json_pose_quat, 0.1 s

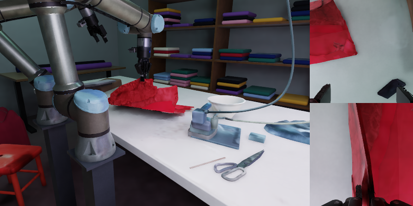R 407 -54 219, -1 4 -100, 97 24 0, 9. L 378 300 414, 47 3 -88, -4 100 1, 88. Camera -328 -879 411, 68 68 -29, 71 -71 0
{"right": {"position": [0.407, -0.054, 0.219], "rotation": [0.017, -0.618, -0.786, -0.010], "gripper": 0.009}, "left": {"position": [0.378, 0.300, 0.414], "rotation": [0.243, -0.017, 0.970, 0.010], "gripper": 0.088}}

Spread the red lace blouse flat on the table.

{"right": {"position": [0.398, -0.056, 0.231], "rotation": [0.020, -0.618, -0.786, -0.013], "gripper": 0.000}}
